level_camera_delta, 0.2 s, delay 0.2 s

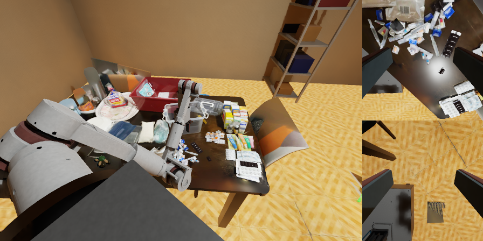R 555 641 -12, 15 96 23, 77 3 -63, 78. L -4 621 567, 0 100 1, 66 -1 75, 78. Base. Head 40 41. Camera 806, -1 67 75, 100 2 0

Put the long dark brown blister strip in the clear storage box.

R500500500500500500500 L500500500500500500500 B520497479 E500500
